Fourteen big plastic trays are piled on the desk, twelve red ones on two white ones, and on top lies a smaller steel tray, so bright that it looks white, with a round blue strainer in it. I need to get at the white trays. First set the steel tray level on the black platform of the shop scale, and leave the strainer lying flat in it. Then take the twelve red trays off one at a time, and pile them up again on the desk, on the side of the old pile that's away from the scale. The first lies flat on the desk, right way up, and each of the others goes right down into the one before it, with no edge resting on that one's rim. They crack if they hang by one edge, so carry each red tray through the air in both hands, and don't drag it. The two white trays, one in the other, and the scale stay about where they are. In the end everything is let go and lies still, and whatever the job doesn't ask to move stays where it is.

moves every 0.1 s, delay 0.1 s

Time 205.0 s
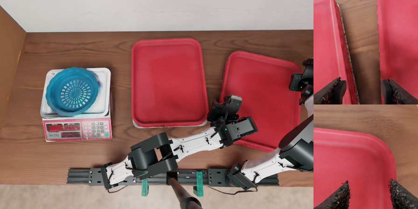C572 R644697344527566570596482480037 L557698318511555583595519475036

R457489508502500499500 L455485509502496498500
R458489508502500500500 L456483509502496497500
R458489508502500500500 L456483508502496497500
R458490508502500499500 L457486508501496497500
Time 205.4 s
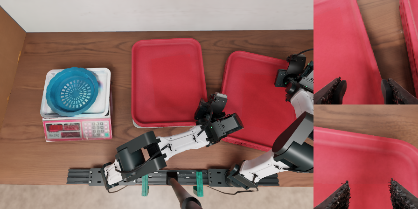C572 R632697349524566571597482484037 L545698320507555583596519479036

R458490507 L457488507501497498500
R459490507502501499500 L457489506501497498500
R459489507502501500500 L457490505501497498500
R460489507502501500500 L459491505500497498500
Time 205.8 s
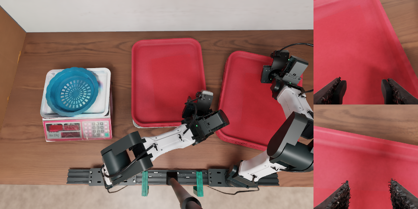C572 R618698354522566572597481488037 L532697322504554584597520483036

R460490507502501500500 L459492505500498498500
R460490506502501500500 L459493505500498497500
R461490506502501499500 L459493504
R461490507502501499505 L459494504499498498500
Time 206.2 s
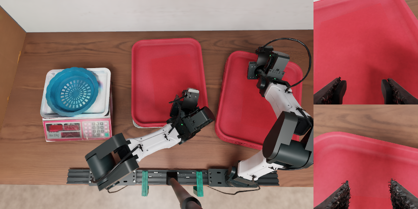C572 R604698359519566573598481492037 L519696324500553585597519488036

R462490508502501500505 L459495503
R463490509502501500500 L461496503500499498500
R463490511502501500500 L461496503500499498500
R463491514502501500500 L461497502499499499500
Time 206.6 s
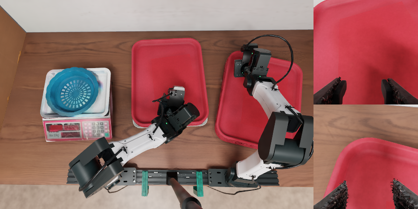C572 R590697362516566573598480496042 L506696326497553585598519492036

R463495514502501500500 L461498502499499499500
R463498513501501500500 L461498502500499498500
R463498513 L461498502
R463496514501501500500 L462499501499500499500
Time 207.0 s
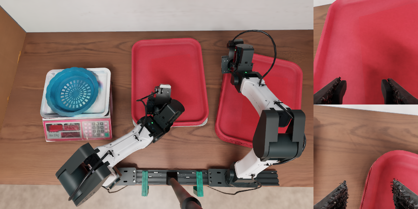C572 R576697367514565575598480499042 L493695328493553585598518496036

R463496514 L462499501499500499500
R463497513501501500500 L464500501500500498500
R463497513501501500500 L464500501500500498500
R462498513501500500500 L464502501
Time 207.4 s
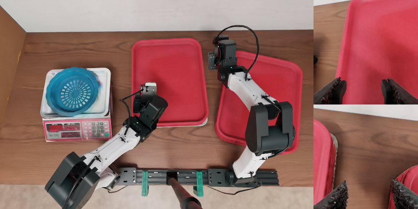C572 R562697372512565575598480502042 L480695330489553584598518501036

R462498514 L464503501499501499500
R470499511501501500500 L473504499
R480504507 L484510498499503499500
R489509504 L490515497500504499500
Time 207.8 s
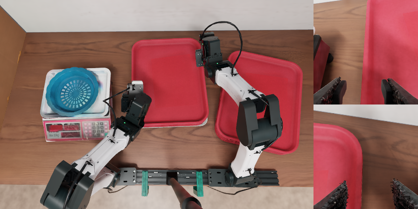C572 R550698377509565575598480505042 L468696331486554583598518505036

R495516503 L493523496500503499500
R496518502 L496528495498503500500
R498519499 L498530494497503500500
R499521495 L497526495497502500500
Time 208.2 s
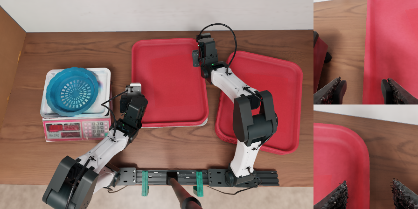C572 R548702379510563577598480504042 L467701332488552584598517504036

R500523493497501499500 L497521495
R500522492497501499500 L497518495
R500520492497501499500 L497515495
R500518492 L497514495
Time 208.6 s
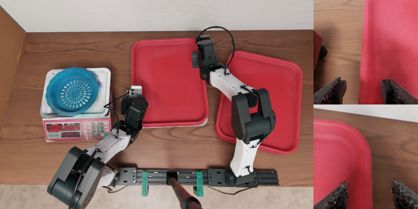C572 R548706379510563577598480504042 L467707331488553584598517503036

R500518493 L497514495
R500518493 L497514495
R500517492 L497512495
R500515492 L497508495
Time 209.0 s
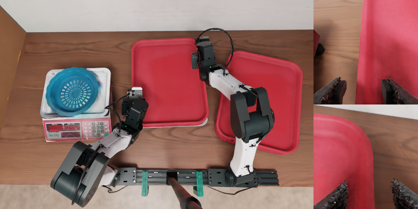C572 R548708380510563577598480504042 L467710331488553584598518503036

R500512492 L497506496
R500510493 L497505496
R500510492 L497505496
R500510492 L497504495
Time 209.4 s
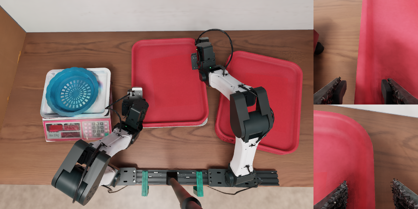C572 R548709379510564576598480504042 L467711331488553584598518503036

R499508494 L498503496
R499503497
R500502498
R500502498
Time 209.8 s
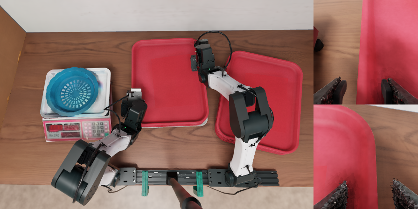C572 R548711378511565576598479504042 L466712330489554583598517502036

R500502499
R500502499
R500502499
hold
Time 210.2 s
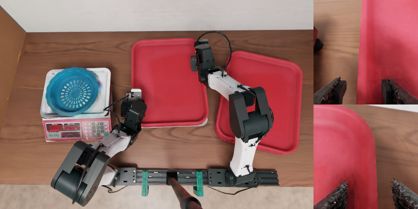C572 R548711378511564576598480503042 L466712330490554583599517501036

hold
hold
R500502499
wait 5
R500501499500500500460 L500499501501500500464
R501501499500500500460 L500499501501500500464
R501499501500500500485 L500500501500500500486
R500499500500500500486 L500500500500500500486
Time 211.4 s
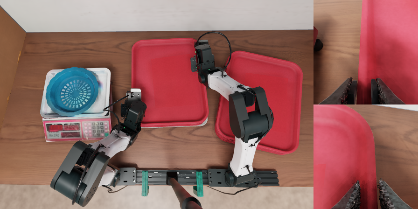C572 R548711378511565576598480503016 L466712330490554583599516502014

R500499500500499500486 L501500500500500500486
L501500501
R499480507505500501490 L502484506504500499490
R498461514510500502490 L503469511508499497490
R498451510507500501490 L503455509506499498490
R500440506504500500490 L503444507504500499490
R504432504504501498490 L505439506504500499490
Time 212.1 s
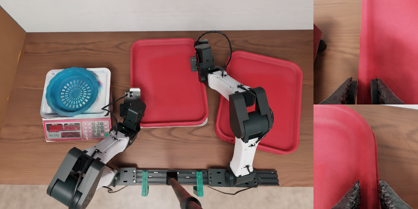C572 R547711377510567574598482504016 L465708329489556582599517502014

R507428505506501498490 L507439507505501499490
R514430507509501498490 L513448509506501499490
R521434507511501498490 L519456510507500499490
R532442503512501497490 L530465509508501499490
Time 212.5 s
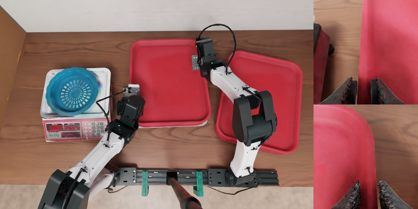C572 R548705374510572568598482504016 L466698327490559580598518499013

R540449499512502497490 L537472507508501499490
R545457494510502497490 L542479505506502498490
R546463493509502497490 L543482504505502498490
R545463493509502497490 L543482504505502498490
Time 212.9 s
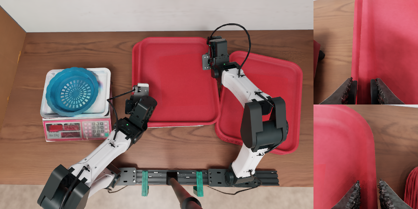C572 R560701371512571569598482500016 L476695327492558581598518496013

R544461493509502497490 L543482504506502498490
R544460494510502497490 L543482504506501498490
R544461494510501497490 L543482503506501499490
R544462493510501497490 L543483502505501499490
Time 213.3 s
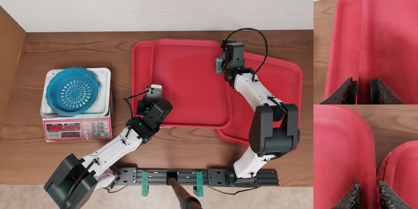C572 R574701366516571568598482496016 L489695326496557582598518492013

R543462493510501497490 L542484502505501498490
R543462493510501497490 L543484502505501498490
R542462494510501497490 L542484502505500498490
R542462494510501497490 L542485501505500498490
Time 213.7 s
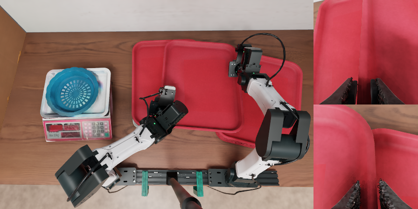C572 R588701361518572567598483492016 L501695324500558582598518488013

R542462494510500496490 L543485501506500498490
R542461494510501496490 L542486501506500498490
R542462493510501496490 L543486500505500498490
R542463493510500496490 L542486500505500498490
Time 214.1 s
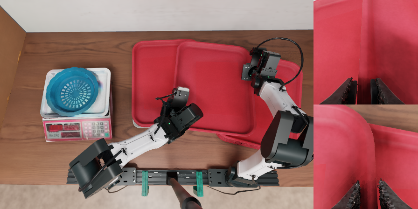C572 R602701356521572567598483488015 L514695323503557582597518484013

R542463493510500496490 L542487500505500498490
R542462493510500496490 L543487500505500497490
R542462493510500495490 L543487499506500497490
R542462493510500495490 L543487499506500498490
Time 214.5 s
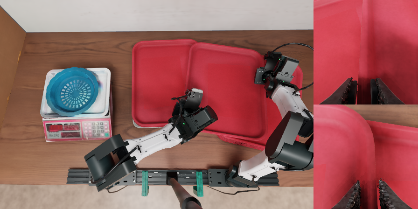C572 R618702350523572566597484484015 L528695321506558581596518480013

R542463493509501495490 L543487499505500498490
R542463494509501495490 L543487500505500498490
R543463495509500494490 L543489500505500497490
R544464497509500494490 L543490500506500497490
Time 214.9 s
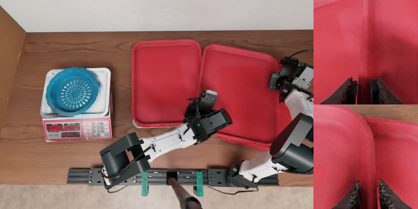C572 R630701344527571565596484479015 L539695320509558581595518476013

R543466498508499495490 L543490499506499498490
R542470498507499496490 L543491499505499498490
R543473497507499496490 L543492498505500498490
R543473497507499496490 L543494499505500498490
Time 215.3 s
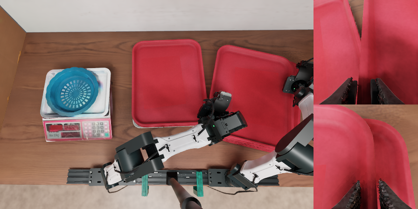C572 R644700339530570565595483474015 L552695318513558581595518473013

R543474497507499496490 L542494498505500498490
R535478500507498495490 L535500499505499498490
R526483503507498495490 L527506499505498498490
R515491506506497496490 L516514500505497498490
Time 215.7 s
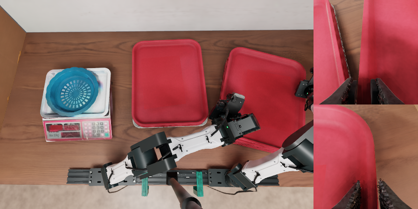C572 R656701335532569564594483471015 L563697317515558580593518469013

R509493509506497496490 L511517502505497498490
R506494508506497496490 L507518502505497498490
R503493506505497497490 L504515500505497499490
R501497504504497498490 L502515499504498501490
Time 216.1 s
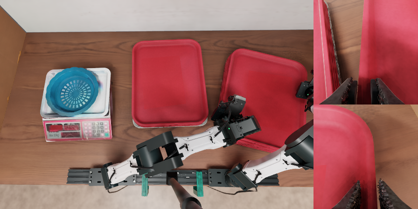C572 R659704336533567566594482471015 L566702318516556581594516470013

R501497503503497498490 L502514499504498501490
R501496503503498498490 L502513499503498501490
R501497503503498498490 L501513499503498501490
R501499503502498499490 L501515500503498501490
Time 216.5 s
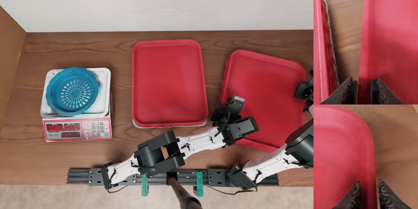C572 R659706336533566567594482471015 L566704318516556581594516470013

R501501503 L501516500503498501490
R501502503 L501516501503498501490
R501502503 L501514501503498502490
L501512500502499502490
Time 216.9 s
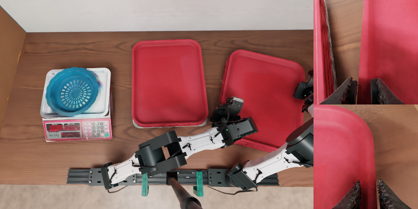C572 R659707337533565568594482472014 L566707318516555582594515471013

L500510500502499502490
L500510499502499502490
L500510499502499502490
L500509500502499502490
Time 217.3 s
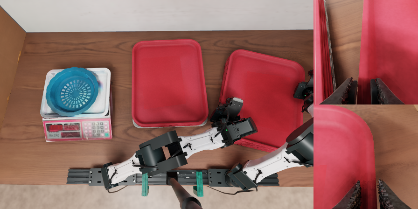C572 R659708337533565569594482472014 L566708318516554582595515471013

L500508499
L500508499
L500508499
L500510500
R501499501 L501513501
R507492503503501498506 L501512499501499502506
R512485505506502496500 L500510497500499501500
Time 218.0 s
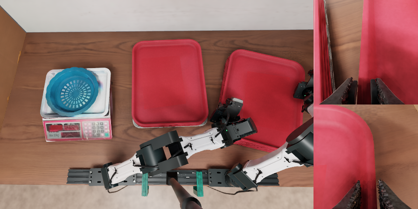C572 R659708337533565569594482472014 L567708318516554583595515472013

R511485505505503497519 L500508497500499501519
R511485504504503497519 L500506497500499501519
R509486503504503498510 L500506497500499501511
R509486503504502498500 L500506497
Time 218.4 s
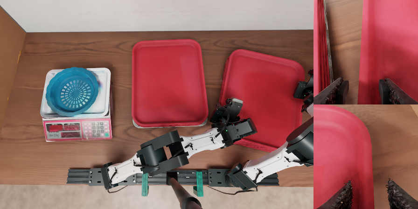C572 R660708338534564569594481472032 L567709318516554583595516472031

R508486503504502499500 L500506497
R508487503504502499500 L500506497
R506482503503502499500 L500498497
R503477502 L501489498
